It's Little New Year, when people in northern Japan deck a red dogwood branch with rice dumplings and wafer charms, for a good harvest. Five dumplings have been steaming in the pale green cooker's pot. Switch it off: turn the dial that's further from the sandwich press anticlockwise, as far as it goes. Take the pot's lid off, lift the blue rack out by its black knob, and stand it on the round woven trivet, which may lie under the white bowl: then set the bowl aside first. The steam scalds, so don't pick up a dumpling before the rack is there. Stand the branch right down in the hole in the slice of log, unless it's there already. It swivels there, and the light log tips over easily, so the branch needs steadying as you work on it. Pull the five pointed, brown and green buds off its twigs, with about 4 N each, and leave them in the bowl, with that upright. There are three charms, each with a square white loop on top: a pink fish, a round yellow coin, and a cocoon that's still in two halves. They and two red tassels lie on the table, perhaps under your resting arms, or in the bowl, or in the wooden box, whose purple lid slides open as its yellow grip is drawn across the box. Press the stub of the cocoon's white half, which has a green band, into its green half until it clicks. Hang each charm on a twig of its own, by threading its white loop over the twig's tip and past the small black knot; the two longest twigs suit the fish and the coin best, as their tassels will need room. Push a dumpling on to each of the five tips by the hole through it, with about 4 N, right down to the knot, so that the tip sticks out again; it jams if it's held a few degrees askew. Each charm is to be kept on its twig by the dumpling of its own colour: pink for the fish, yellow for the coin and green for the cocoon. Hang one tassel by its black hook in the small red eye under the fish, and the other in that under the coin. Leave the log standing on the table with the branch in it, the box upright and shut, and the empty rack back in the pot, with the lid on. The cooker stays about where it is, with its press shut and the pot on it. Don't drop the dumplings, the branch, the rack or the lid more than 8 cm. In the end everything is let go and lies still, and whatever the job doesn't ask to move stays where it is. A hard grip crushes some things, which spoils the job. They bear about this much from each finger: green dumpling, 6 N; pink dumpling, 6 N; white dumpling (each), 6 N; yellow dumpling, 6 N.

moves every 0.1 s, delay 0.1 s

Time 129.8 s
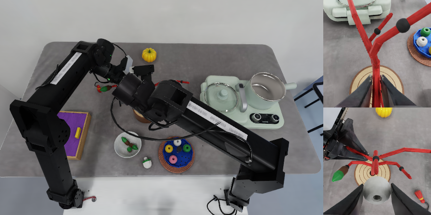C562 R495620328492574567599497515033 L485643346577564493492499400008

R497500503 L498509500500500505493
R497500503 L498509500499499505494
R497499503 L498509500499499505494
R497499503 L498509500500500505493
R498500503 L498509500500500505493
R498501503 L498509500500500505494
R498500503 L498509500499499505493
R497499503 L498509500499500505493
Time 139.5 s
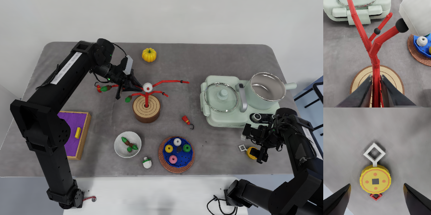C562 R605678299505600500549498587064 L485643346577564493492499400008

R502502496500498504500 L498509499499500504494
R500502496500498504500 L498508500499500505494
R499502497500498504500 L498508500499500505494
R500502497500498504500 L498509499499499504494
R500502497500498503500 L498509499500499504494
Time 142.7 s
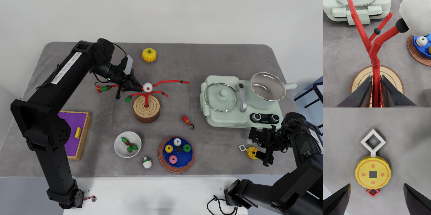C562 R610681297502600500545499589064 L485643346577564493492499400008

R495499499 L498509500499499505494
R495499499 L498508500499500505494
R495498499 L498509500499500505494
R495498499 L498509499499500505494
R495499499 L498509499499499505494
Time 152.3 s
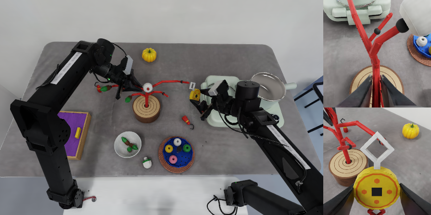C562 R537640339433548556564501576054 L485643346577564493492499400008

R502495505 L498510500500499505493
R502495505 L498509500500500505493
R502495505 L497509500499500505493
R501496504 L498509500499500505493
R501497503 L498509499499500505493
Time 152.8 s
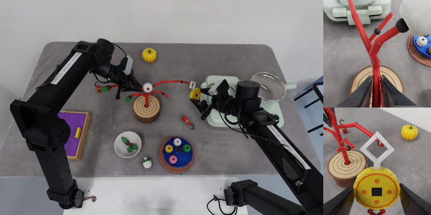C562 R538639339433548557565500576054 L485643346577564493492499400008

R501498502 L498509499500499505493
R500499501 L497509500500499505493
L498509500500500505493
L498509500499500505493
L498509500499500505493
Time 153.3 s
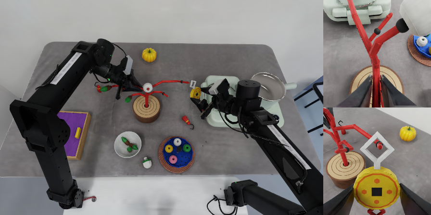C562 R538639340433547558565500576054 L485643346577564493492499400008

L497510500500499505493
L497510500500499505493
L498509500500500505493
L498509500499500505493
L498509500499500505493
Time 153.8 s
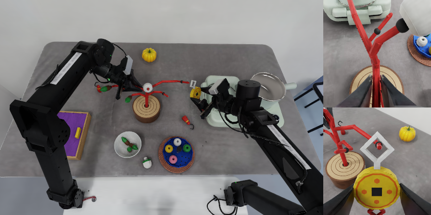C562 R538639340434547558566499576054 L485643346577564493492499400008

L497509500500499505493
R497505505 L497509499500499505493
R494509510499501500490 L498509500500500505493
R491511512 L498509500499500505493
R489511512 L498509500499500505493
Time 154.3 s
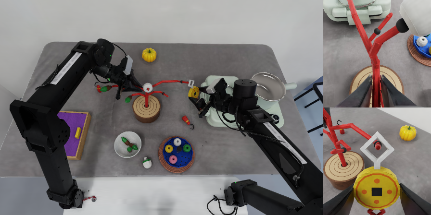C562 R536641342434548558566500575054 L485643346577564493492499400008

R488511512 L498509500500499505493
R489510511 L497509499500499505493
R493506507 L498509499500500505493
R494505506 L498509500499500505493
R494505506 L498509500499500505493
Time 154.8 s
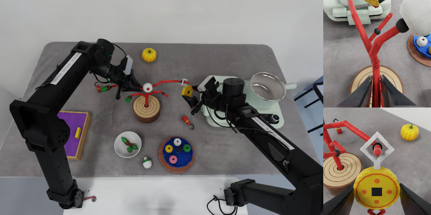C562 R531645347434548558566500575054 L485643346577564493492499400008

R494506506 L497509500499500505493
R496504505 L497509500500499505493
R496504505 L497509499500499505493
R497504504 L498509500500499505493
R497505504 L498509500500500505493
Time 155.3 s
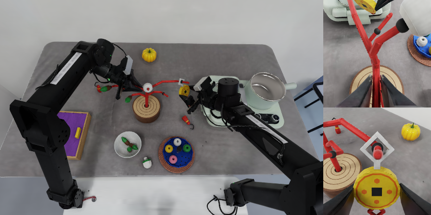C562 R529648349434548558566500575054 L485643346577564493492499400008

R497504503 L497509500499500505493
R498503502 L498509500499500505493
L498509500499500505493
L497509500500499505493
L497509499500499505493
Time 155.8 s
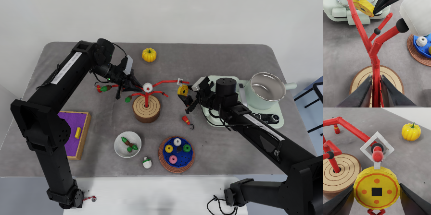C562 R528649350434548558566500575054 L485643346577564493492499400008

L498509499500499505493
L498509500500500505493
L498509500499500505493
L498509500499500505493
L498509500499500505493
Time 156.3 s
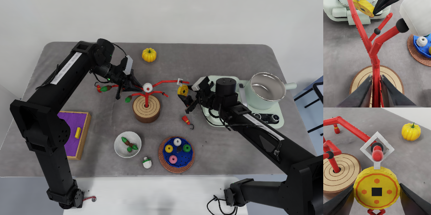C562 R528649350434548558566500575054 L485643346577564493492499400008

L497510500500500505493
L497510499500499505493
L498509500500499505493
L498509500499499505493
L498509500499500505493
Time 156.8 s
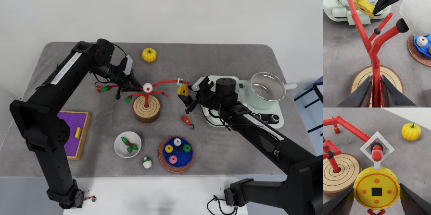C562 R528649350434548558566500575054 L485643346577564493492499400008

L498509500500500505493
L498509500500500505493
L498509500500500505493
R500500500500500500514 L497509500499499505493
R500500500500500500513 L498509500499499505493
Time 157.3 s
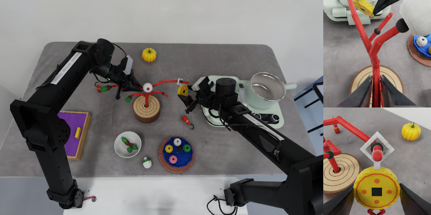C562 R528649350434548558566500575055 L485643346577564493492499400008

R500500500500500500509 L498509500500500505493
L497510500500500505493
L497509500500500505493
L498509500500499505493
R508494492 L498509500499499505493
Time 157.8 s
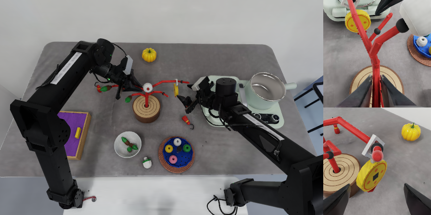C562 R528649350434548558566500575066 L485643346577564493492499400008

R516487485 L498509500499500505493
R521482481 L497509500500500505493
R520484479 L497509499500500505493
R515495479489504504500 L498509500500499505493
R510505481480510509500 L498509500500499505493
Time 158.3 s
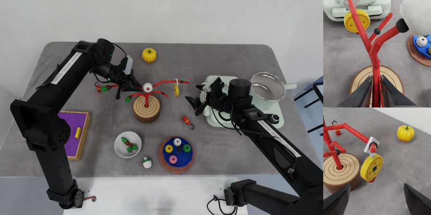C562 R535643345435547560567500574066 L485643346577564493492499400008

R504513485469519514500 L497509500500500505493
R502515489464526517500 L497509499499500505493
R500516490463530518500 L498509500499500505493
R501517491462532518500 L498509500499499505493
R501516492464534517500 L497509499500499505493
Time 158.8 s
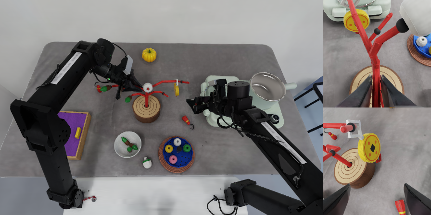C562 R537648338442561554582546536066 L485643346577564493492499400008

R501515493465535516500 L497509500500500505493
R502514493466537515500 L498509500500500505493
R502514492467539514500 L498509500499500505493
R502514492469541512500 L498509500499499505493
R502515492471542511500 L497509500500499505493
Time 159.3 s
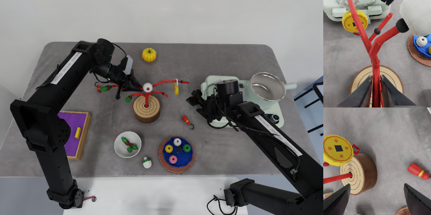C562 R537655334455576547566564461066 L485643346577564493492499400008

R503515492473544510500 L498509500500500505493
R504515492474546509500 L498509499499500505493
R504515492477547507500 L497509500499499505493
R504516491479548506500 L498509500500499505493
R505516490482550506500 L497509500500500505493
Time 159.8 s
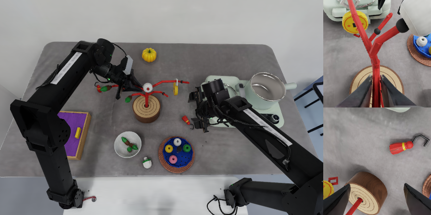C562 R536661331472588539511544411066 L485643346577564493492499400008

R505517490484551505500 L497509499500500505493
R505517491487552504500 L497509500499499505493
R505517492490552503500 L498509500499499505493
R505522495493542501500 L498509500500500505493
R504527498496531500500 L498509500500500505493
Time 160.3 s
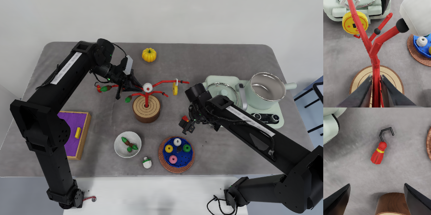C562 R535668328494594534441524423066 L485643346577564493492499400008

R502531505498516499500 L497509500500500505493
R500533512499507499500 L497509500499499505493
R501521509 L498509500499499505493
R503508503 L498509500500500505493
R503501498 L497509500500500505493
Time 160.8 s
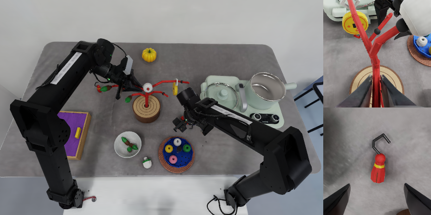C562 R534679332500594534427523436066 L485643346577564493492499400008

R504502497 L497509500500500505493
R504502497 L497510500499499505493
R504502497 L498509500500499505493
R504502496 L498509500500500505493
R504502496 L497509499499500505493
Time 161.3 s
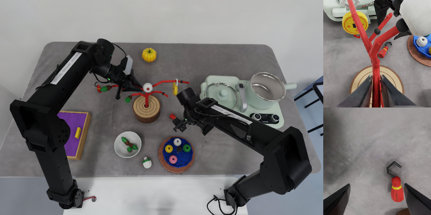C562 R534679332500594534426523436066 L485643346577564493492499400008

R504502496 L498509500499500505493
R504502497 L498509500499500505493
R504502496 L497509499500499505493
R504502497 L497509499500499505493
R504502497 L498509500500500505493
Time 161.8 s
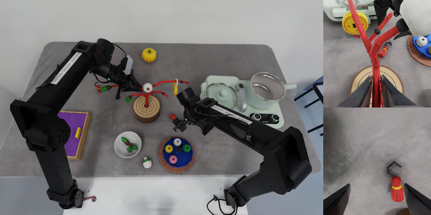C562 R534679332500594534426523436066 L485643346577564493492499400008

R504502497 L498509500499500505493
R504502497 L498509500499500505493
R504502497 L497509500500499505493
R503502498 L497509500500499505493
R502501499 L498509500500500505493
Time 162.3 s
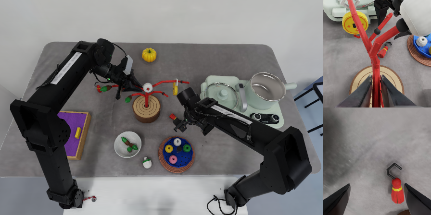C562 R534679332501594533426523436066 L485643346577564493492499400008

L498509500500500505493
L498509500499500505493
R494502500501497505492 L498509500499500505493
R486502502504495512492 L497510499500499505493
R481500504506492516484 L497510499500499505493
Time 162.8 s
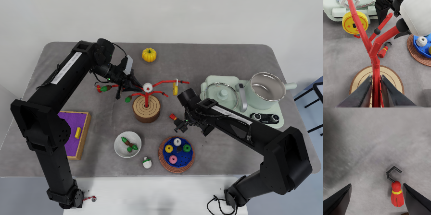C562 R534681331498594533426521436061 L485643346577564493492499400008

R481497506508491517484 L498509500500500505493
R482498506508491516484 L498509500499500505493
R484497506508491515489 L498509500499500505493
R487496505506493511494 L497509500499500505493
R488495505506494508500 L497509500500499505493
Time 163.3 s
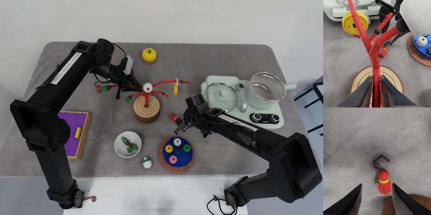C562 R528682332473588539430511429036 L485643346577564493492499400008

R488496504506495507500 L498509499500499505493
R488497504506495508500 L498509500500499505493
R488496504506495508500 L498509500500500505493
R490495504504496506500 L498509500499500505493
R494495503503497504500 L497509500499500505493
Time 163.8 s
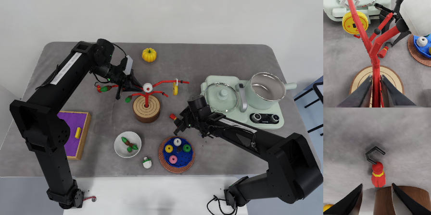C562 R525682333463583543433509426035 L485643346577564493492499400008

R496497502502498502500 L498509500499500505493
R497498501 L498509500500499505493
R497497501 L497509499500499505493
R497497501 L497509499500500505493
R497498501 L498509500500500505493
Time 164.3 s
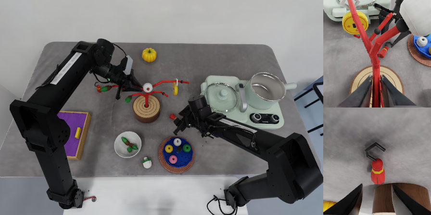C562 R524682333461581544434509425035 L485643346577564493492499400008

R497498501 L498509500499500505493
R497497501 L497509500499500505493
R497497501 L497509500499499505493
R497498501 L497509500500499505493
R497498501 L497509500500499505493
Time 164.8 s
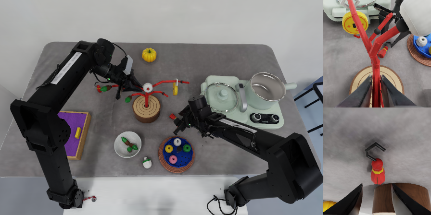C562 R524682333461581544434509425035 L485643346577564493492499400008

R497497501 L497509500500500505493
R497497501 L498509500500500505493
R497498501 L498509500499500505493
R497498501 L497509500499500505493
R497497501 L497509500500499505493
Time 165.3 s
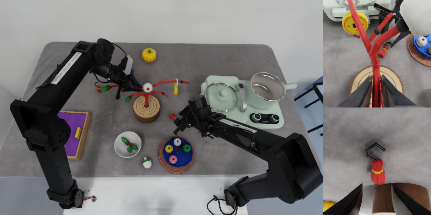C562 R524682333461581544434509425035 L485643346577564493492499400008

R497497501 L497509499500499505493
R497498501 L498509500500499505493
R497498501 L498509500500500505493
R497498501 L497509500499500505493
R497498501 L498509500499500505493
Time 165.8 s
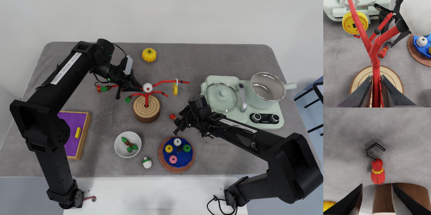C562 R524682333461581544434509425035 L485643346577564493492499400008

R497498501 L498509500500499505493
R498498500 L497509500500499505493
L497509499500500505493
L497509500499500505493
L498509500499500505493
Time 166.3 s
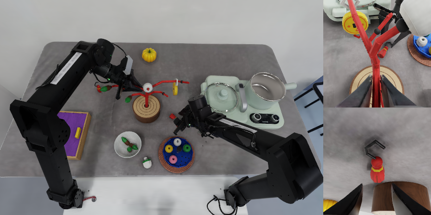C562 R523682334460580544435509425035 L485643346577564493492499400008

L498509500499499505493
L497509499500499505493
L497509500500499505493
L498509500500500505493
R495506505 L498509500500500505493
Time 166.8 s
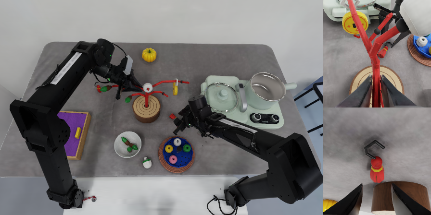C562 R523681334460580544435509424035 L485643346577564493492499400008

R491511508 L497509500499500505493
R492511507500500501500 L497510500499500505493
R494508507 L497510500499499505493
R494508507 L498509500500499505493
R494509506 L498509500500499505493
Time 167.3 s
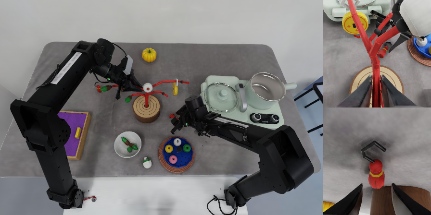C562 R521685336459580544436509424035 L485643346577564493492499400008

R496506504 L497509499500500505493
R497505504 L497509500499500505493
R497505505 L497509500499500505493
R496507505 L498509500500499505493
R496507504 L497509500500499505493
